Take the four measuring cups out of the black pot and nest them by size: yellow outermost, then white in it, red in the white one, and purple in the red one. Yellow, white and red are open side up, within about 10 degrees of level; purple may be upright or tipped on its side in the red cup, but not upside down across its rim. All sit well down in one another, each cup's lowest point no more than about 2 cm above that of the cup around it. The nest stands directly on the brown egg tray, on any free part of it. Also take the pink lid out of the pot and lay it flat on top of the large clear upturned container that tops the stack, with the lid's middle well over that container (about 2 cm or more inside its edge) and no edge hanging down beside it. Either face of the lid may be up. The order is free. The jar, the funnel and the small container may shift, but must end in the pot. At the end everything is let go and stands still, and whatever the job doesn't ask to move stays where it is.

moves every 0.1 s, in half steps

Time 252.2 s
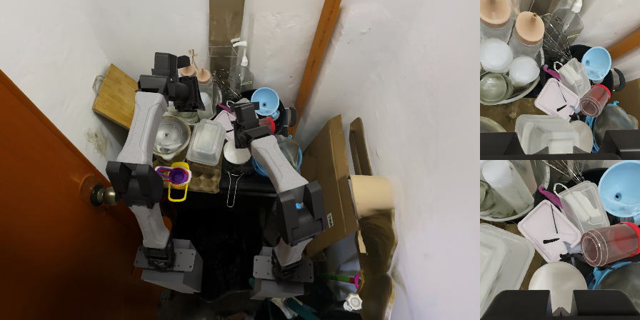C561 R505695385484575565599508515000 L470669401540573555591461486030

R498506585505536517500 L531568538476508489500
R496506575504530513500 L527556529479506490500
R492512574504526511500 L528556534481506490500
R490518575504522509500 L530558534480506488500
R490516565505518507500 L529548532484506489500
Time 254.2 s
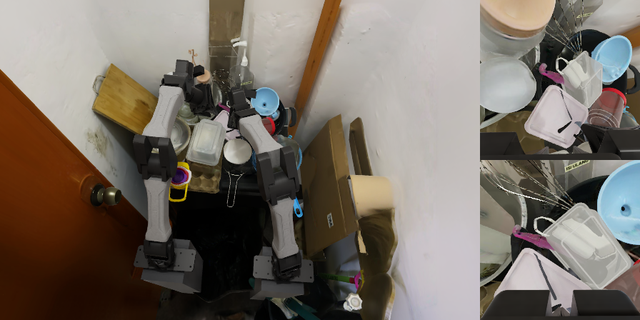C561 R500708414491573568598518494000 L479694416549577540587451488030

R502504513 L508514501
R502504513 L508514501
R502504509 L508514501
R503504505 L506514501
L504514501
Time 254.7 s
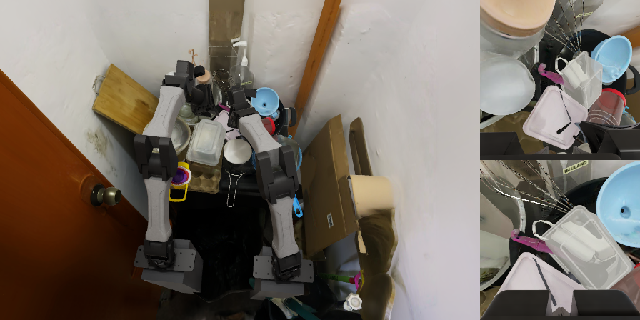C561 R500709416492572569598519492000 L479694416550577540586450488030

L502508500
hold
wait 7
R502506500
R506510503
R511516506
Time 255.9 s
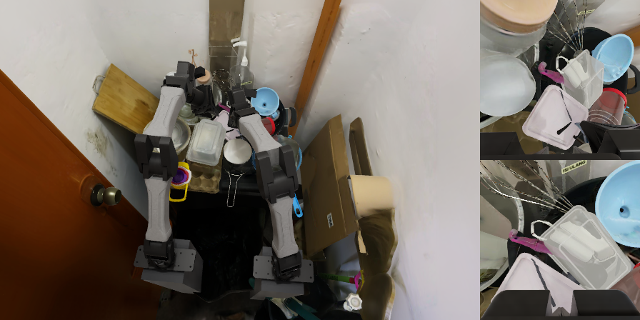C561 R500710416492573568598518492000 L480696416550577539586450489030

R516520511
R516522513
R512522514
R504520513504494501500
R498518512504494501500
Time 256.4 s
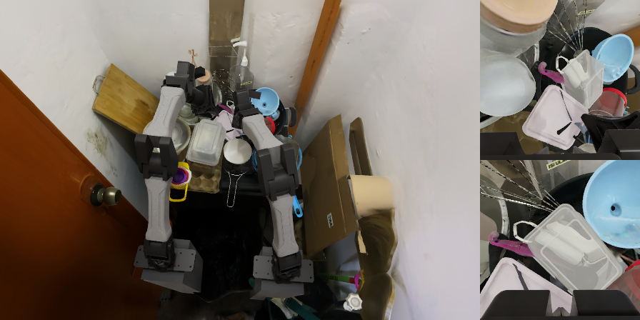C561 R504713418494573568598518489000 L480696416550577539586450489030

R494518509504494501500
R495520507504494501500
R497520506502494500500
R499520504
R497522504
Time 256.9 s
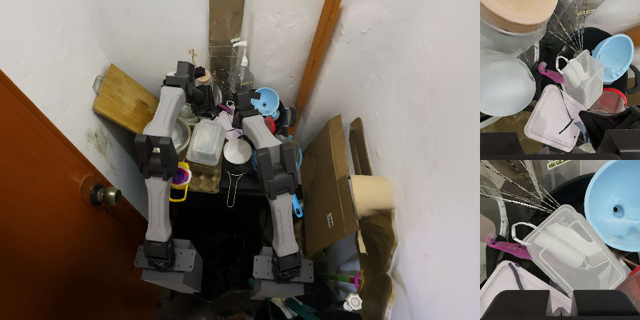C561 R504715419494573568598518490000 L480696416550577539586450489030

R497522504
R496520501
R496520501
R496518499
R496516497
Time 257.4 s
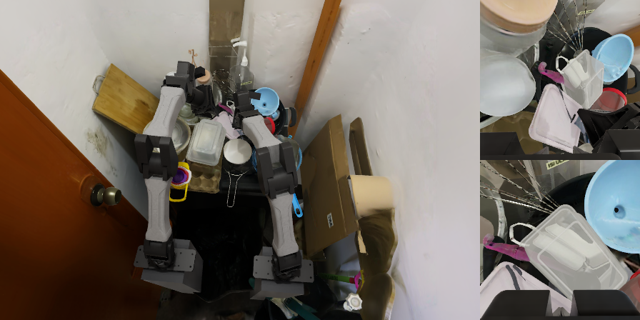C561 R505716420494572569598518490000 L480696416550577539586450489030

R496516497
R496516497
R496516497
R497514495
R497512495
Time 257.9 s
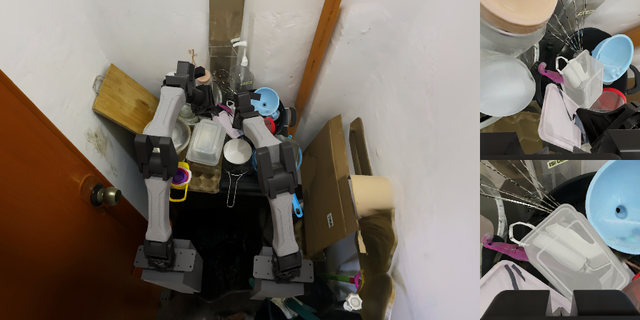C561 R505717421493572569598518491000 L480695416550577539586450489030

R497508495
R497504495
R497502495
R499502496
hold
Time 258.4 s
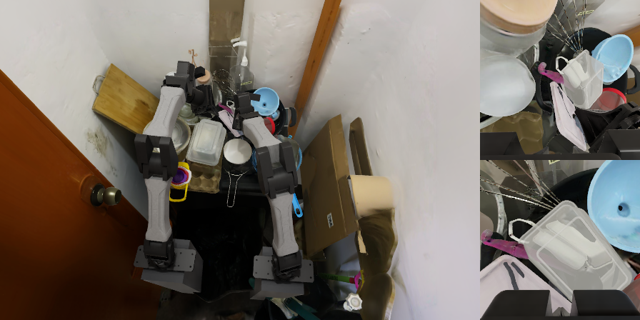C561 R504718420492572569598518492000 L480695416550577539586450489030

hold
hold
hold
hold
L504498501496494499500
L506496503493486497500
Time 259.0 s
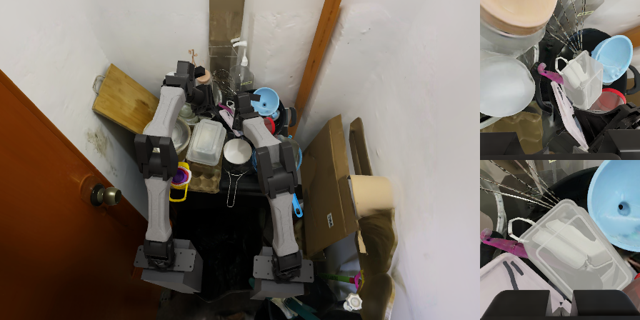C561 R504718420492572569598518492000 L480695416550577539586449489030

L511494508485472493500
L515500509475460491500
L519506510471456491500
L519514508471456493500
L517530505474468495500
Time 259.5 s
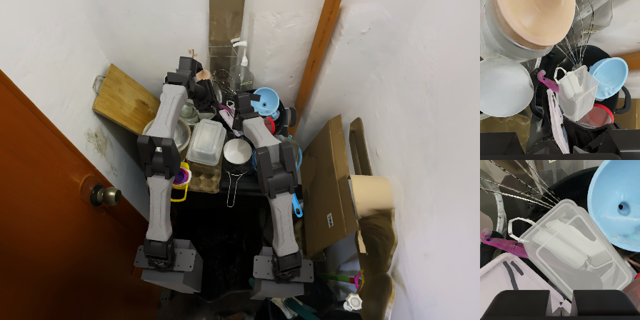C561 R504718420492572569598518492000 L483691420547577543582444510030

L513538507480478498500
L507538503486486501500
L506536503489490502500
L505532505491494502500
L507532507493494503500
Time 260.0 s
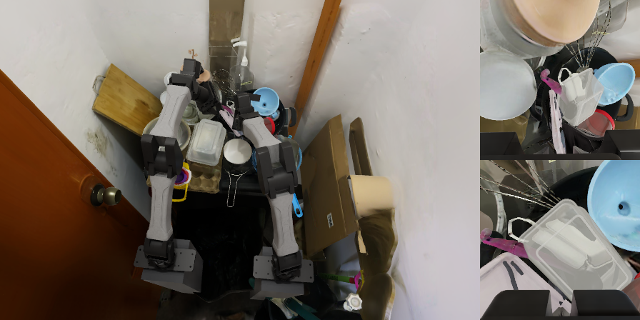C561 R504718420492572569598518492000 L485695421545579542581444517030

L507532507493496503500
L507532505493496503500
L509528508
L509526508
L507522507
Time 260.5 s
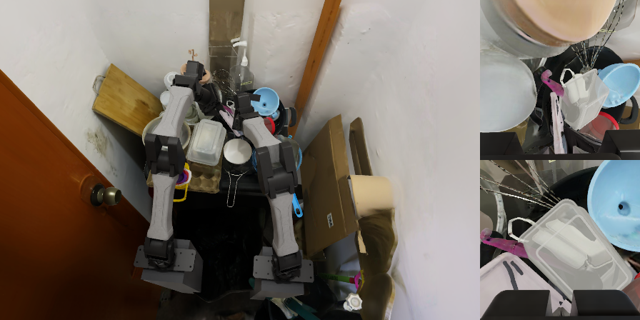C561 R504718420492572569598518492000 L487698422545580540581445519030

L503518507
L501514504500496502470
L499512504500496502470
L499512504498496502483
L500510500498498502494
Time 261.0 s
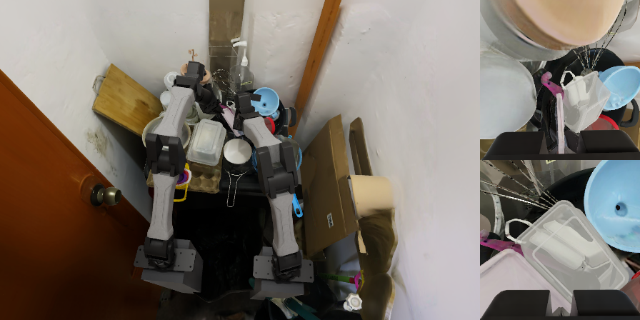C561 R505718420493572569598518491000 L487699423545579541581444520006

L498510498498500502494
L498510498498500502494
L498510498
L498510498
L498510498
L499508496
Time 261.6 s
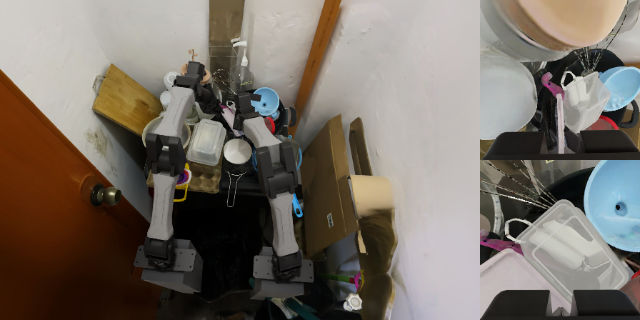C561 R505719420493573569598518491000 L487699423544579542581444520006

L501508496
R498496502 L499506496
R498498502 L499506494
R498496502 L499506494
R498496502 L499506494
R498496502 L499504494
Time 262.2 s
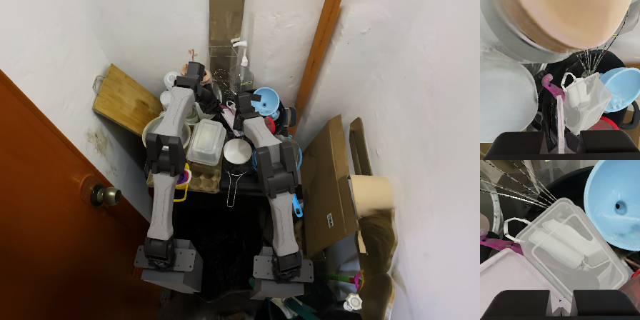C561 R505719420493573568598517491000 L487700423544579542581444520006

R497496504 L499504494
R497496504 L499504494
R498496502 L499504494
R498496502 L499504494
R498490502 L499504494
R500484500 L499502494
R509466496 L499502494
R516450493 L499502496
R529426485 L499498496
R540404483508500501500 L498492498
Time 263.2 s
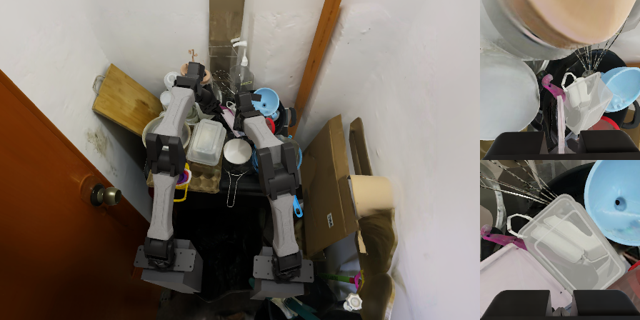C561 R505717417492575565598518492000 L487700423544580541581445521006

R544408492510502500500 L496492497
R557416486511504496506 L495484495
R563432477507502493506 L493474493
R561444469503502493506 L491468492
R569450458504500491508 L491458494505500497495
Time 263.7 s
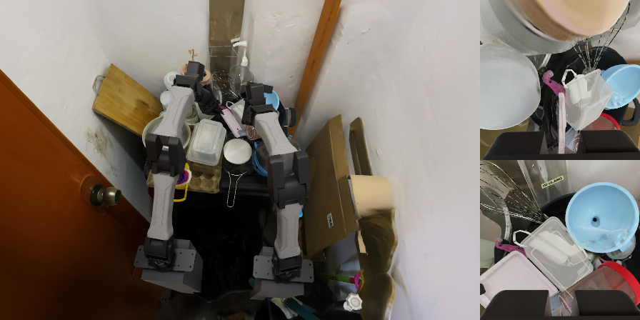C561 R514700412491572569598518493003 L487699421544581539581446522006

R572452454504500491508 L493448497507500493495
R575454447504500489500 L490440498510500492495
R555466468506500491500 L492440499510500492495
R555466468506500491505 L497422495513502486495
R558468462506498491505 L497402493516502481495
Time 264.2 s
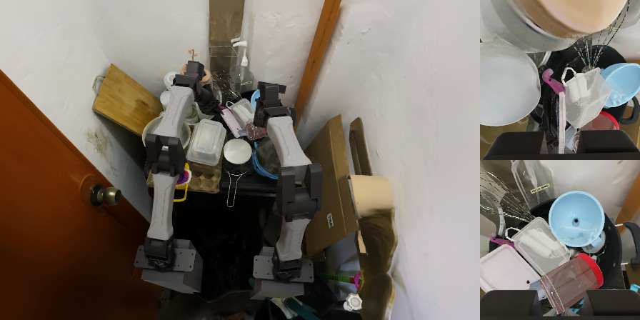C561 R523692405493571570599516494010 L487698420544581539581445522006

R570464450506498489500 L498384491519502475495
R560468462506500491500 L496388497519500477495
R557460466508500489505 L494374501526500470495
R556464464508498489505 L495362507531500463495
R554472459504498489500 L496358509534498462495
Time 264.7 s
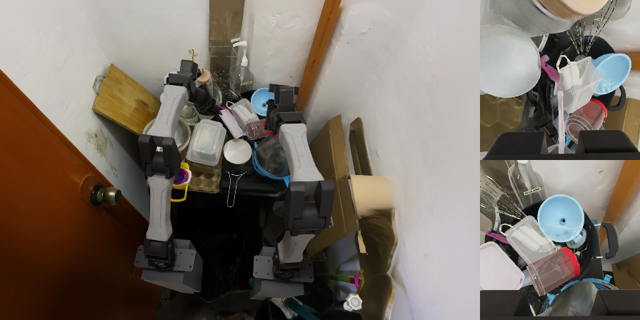C561 R533685395494570571599512496018 L485692415552578536576439523006

R556476464504500491500 L495334517543498453495
R538484481503500493500 L500352522540498461495
R532490482501500492500 L499344518543498455495
R523498486501500494500 L502366521540498463495
R520500490501502494500 L493362505541500455495
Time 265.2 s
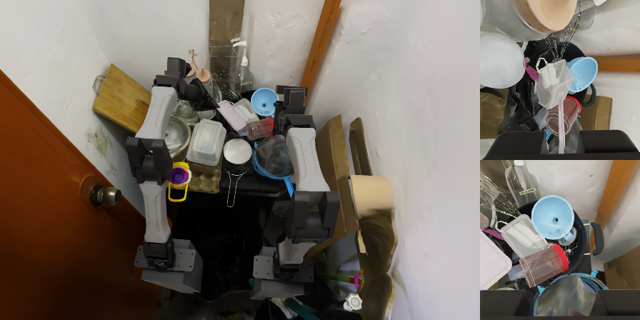C561 R538682391495570572599510498018 L484681414564565542564425518005

R517500495503502494500 L484352497544500449495
R516498499503504494500 L466358477549500442495
R516500499503504496500 L453360467554500441495
R516498501503504496500 L466370477552500453495
R516498501503504496500 L466380477553504457495
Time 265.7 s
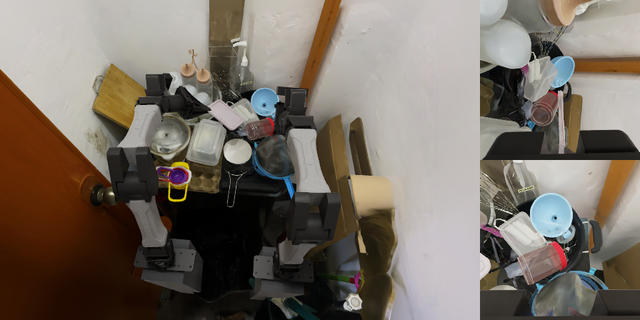C561 R539682390495570571600509498018 L476676407575543551541410515005

R511496504505504497500 L463392467555504457495
R507496503 L463406457548506460495
R505494507 L457414455547506466495
R502494509 L458414464548506472495
R503494507 L463420459547506478495
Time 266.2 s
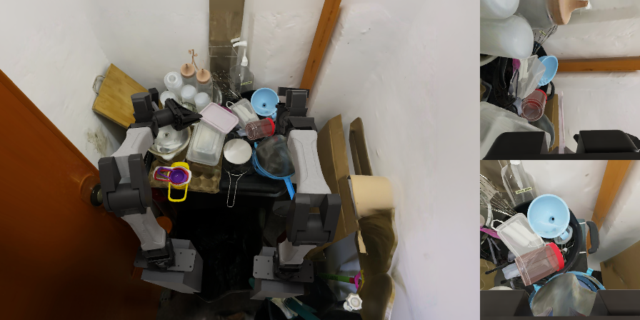C561 R540682390497569572600508497018 L469678399580523556522403508005

R501496504 L470426462541508485495
L477428469538508491495
L482432474536506494495
L484436475533506496495
L486440479529506497495
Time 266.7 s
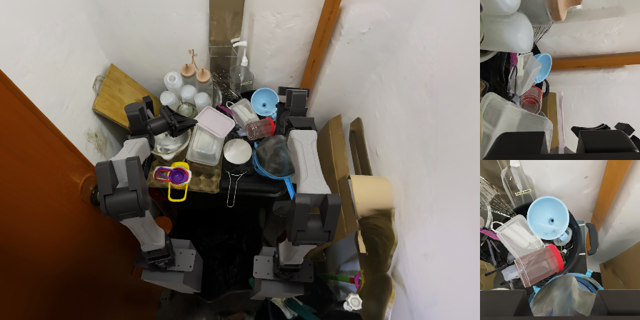C561 R540682391497569573600508497018 L465679394581515556517401502005

L487438483529504499495
L487440483529504499495
L487446481527504499495
L485448481525504499495
L486444485524504500495
